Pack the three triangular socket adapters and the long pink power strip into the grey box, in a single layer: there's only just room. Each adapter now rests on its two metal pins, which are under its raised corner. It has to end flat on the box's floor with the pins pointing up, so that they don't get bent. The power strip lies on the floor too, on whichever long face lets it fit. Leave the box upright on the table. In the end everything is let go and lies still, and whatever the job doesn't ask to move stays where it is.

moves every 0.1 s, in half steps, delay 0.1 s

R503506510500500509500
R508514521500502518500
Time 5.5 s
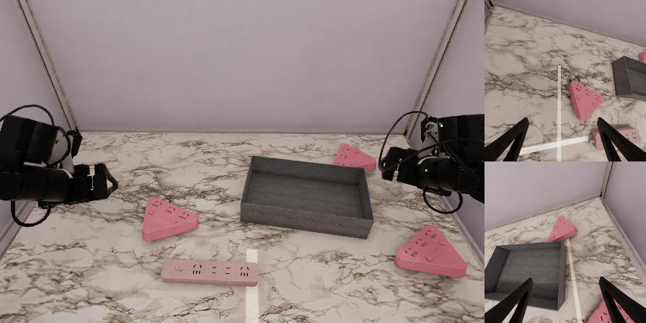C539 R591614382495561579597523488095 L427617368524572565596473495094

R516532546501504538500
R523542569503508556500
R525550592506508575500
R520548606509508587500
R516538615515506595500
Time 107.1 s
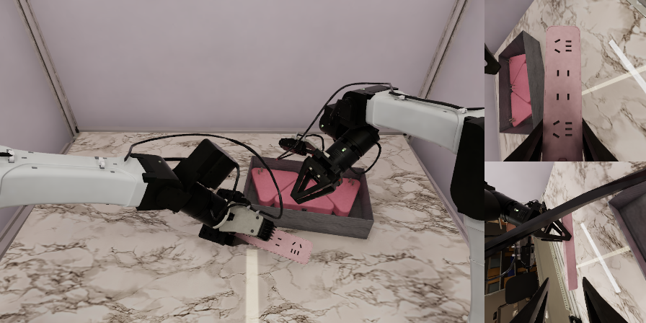C539 R529614359428555459531579552047 L509630351562577518463548421045

R488502499490502507500 L520464513508502489490
R491504500492502506500 L509482505504502494490
R493502499495500504500 L503494501
R496502500
hold
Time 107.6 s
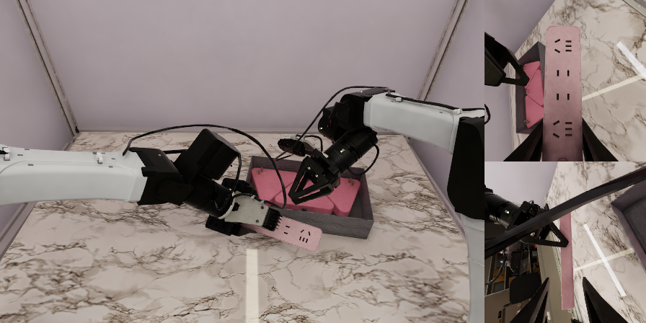C539 R528614359425551457529582549047 L512625353566573520464554423045

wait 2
L498502496
L498502496
L498502496
L498502496
L500502496
R489508492 L498502496
R478518486
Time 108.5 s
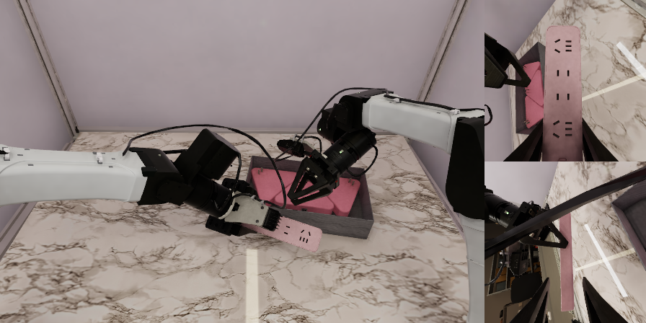C539 R527615359425551457528583548047 L512625353566573520464553423045

R467528478501500502500
R464526477
R465516484504502505500
R470500493506504508500
R479488497508504507500
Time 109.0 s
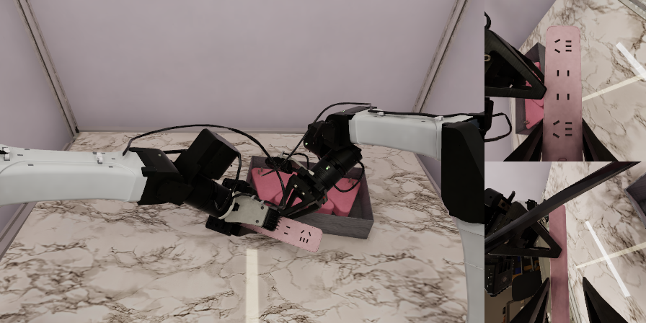C539 R521623354427551454529584547047 L512625353566573519464553423045

R484484499508504507500
R488482497507504505500
R487484495507504505500
R486486494507502505500
R485486492507502505500
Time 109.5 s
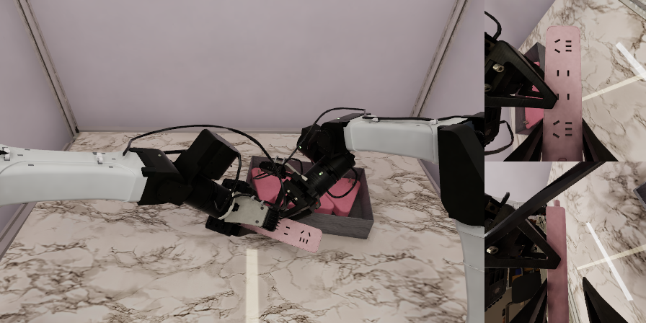C539 R518625353427550454528584546047 L512626353566573519464553423045

R488482493507502505500
R493480495506502504500
R497476499506502504500
R500474500506504504500
R501474502506502504500
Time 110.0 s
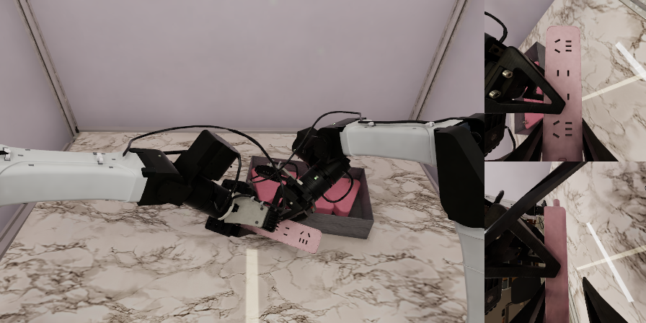C539 R516626352427550454528584546047 L512626353566573519464553423045

R503474501506502504500
R502476499506502504500
R502484499
R502494499
R501504502
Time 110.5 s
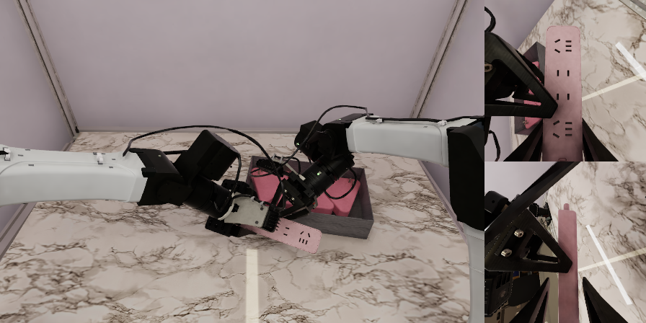C539 R516622352425550457527583549047 L512626353566573519464553423045

R501510502
R501510502
R500508500
R500508500
R500508500
R501508502
R500506500
R500506500
R498510501497500499500
R498514501494500501500
R498514501
R497512499
R497506499
hold
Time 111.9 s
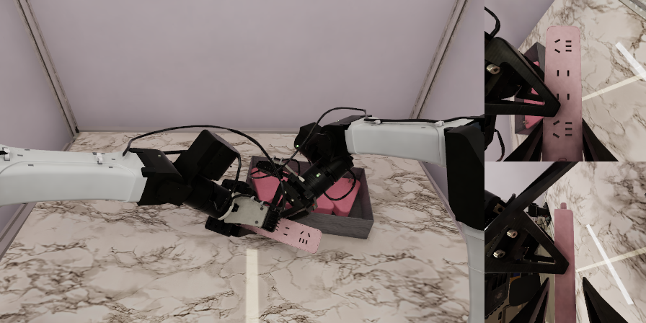C539 R516624352425550456527583548047 L512626353566573519464553423045

hold
R497502499498500501460
R497502499498500501460
R498502501498500501468
R501504502500500500476
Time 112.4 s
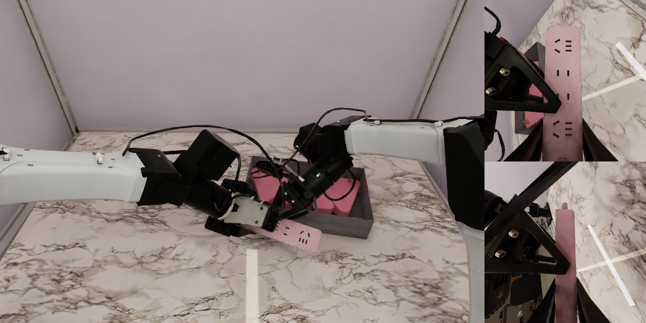C539 R516623351425549456527584547025 L512626353566573519464553423045

R501504502500500500476
R500502500500500500476
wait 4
L502498499500500500522
L502498499500500500522
L502498499500500500521
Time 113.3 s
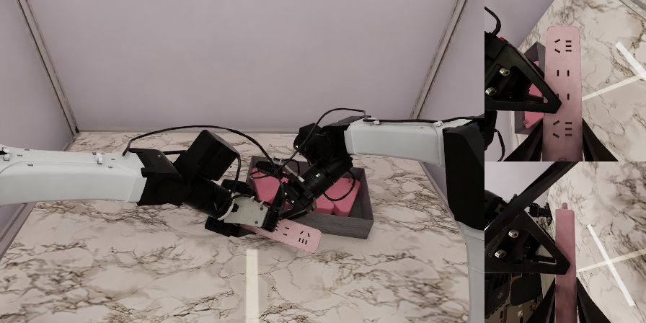C539 R516624351425549455527584547025 L512625353567572520464554424065

L498504501
R500488500 L496510500
R500488500 L496512500
R500488500 L496512500
R500488500 L496512500
R500488500 L496512500
R500488500 L488504499
R500488500 L482496495
R508488512511496499490 L467478492
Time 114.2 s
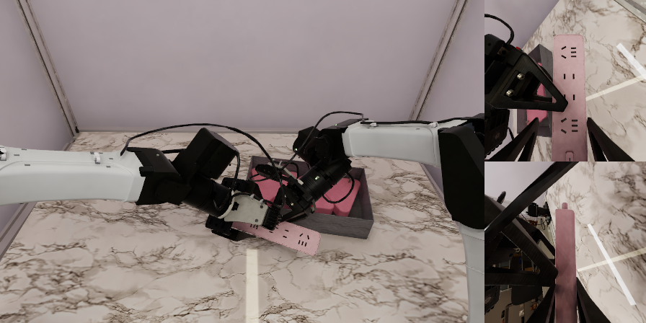C539 R516625351425549455527585546025 L512625352567572519464553423066

R518488523516494497490 L455458486
R537488553536488491490 L450450484
R557492579549482487490 L447456488
R579504602564478480490 L458486492
R593522608569474473490 L468514493495500507500
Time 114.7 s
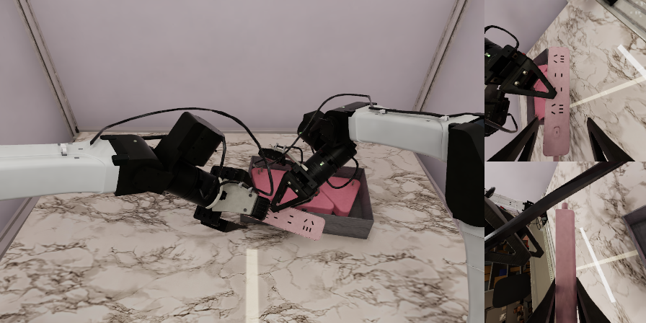C539 R521619362427559464525571566025 L507613351569569522466557425066

R600536605570470466490 L477530494494500510500
R602536604571466463490 L479530494493500508500
R590542594562468467490 L483526497495500507500
R581550583555472471490 L485524496495500504500
R559560556535480476490 L486520498495500504500
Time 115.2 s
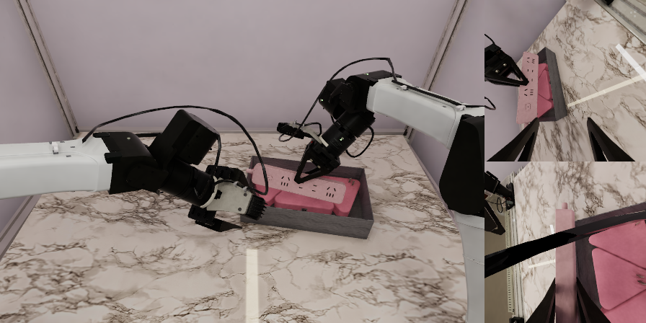C539 R536620380441579485522533592025 L505615350567572520464554424066

R539564539524484481490 L493510499
R521556525514490487490
R515552517506492490490 L502494499
R511538514503496492490 L502494499
R511534513502498495490 L502494499
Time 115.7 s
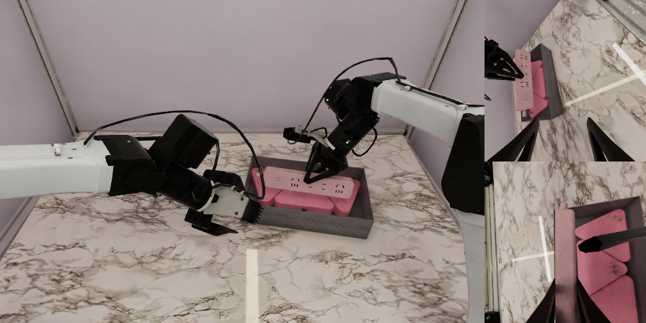C539 R540624383446584490517523596025 L504617350566573519464553423066

R510534511499498494490 L502494499
R510534511499498494490 L501494502
R509530509499498494490 L501496502
R508522507 L501496502
R504510505
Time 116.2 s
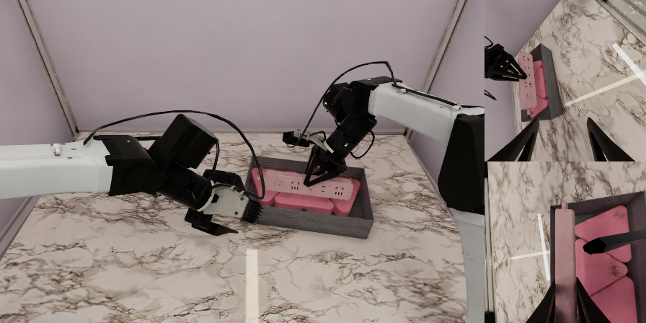C539 R541628384448585489517523596025 L504617350566573519464553423066

L501496502
L501496502
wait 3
R499512494504500503490
R498524492508500503490
R496538487511500504490
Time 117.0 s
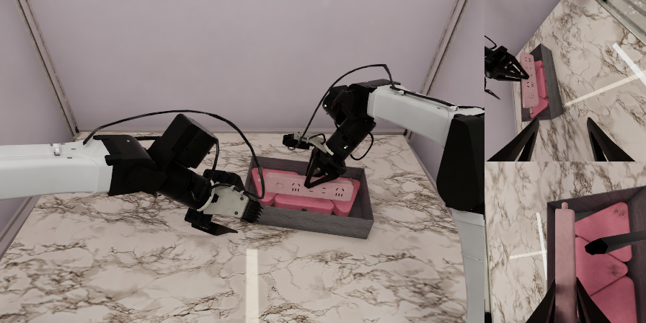C539 R542633383450585487517524596025 L504617350566573519464553423066

R490522489517500507490
R486490503522500509490
R483480511522500509490
R483480515521500507490
R487482509516500506490
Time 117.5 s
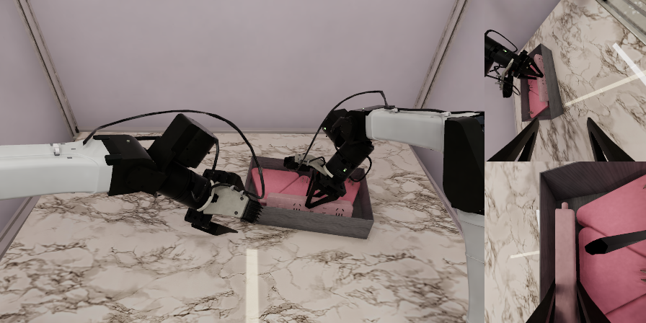C539 R542642381449585489517522596025 L504617350566573519464553423066

R488488503512500505490
R487484504512500505490
R487486504511500504490
R488486503509500505490
R487486504509500505490
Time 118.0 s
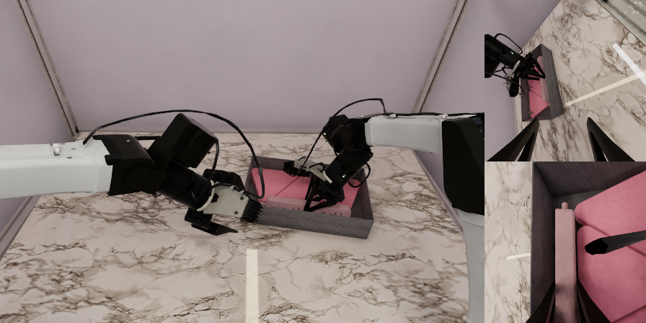C539 R543646381449585491517520596025 L504617350566573519464553423066

R487490502509500505490
R487492502508500503490
R487486502506500504490
R487480504506500504490
R487478504506500504490
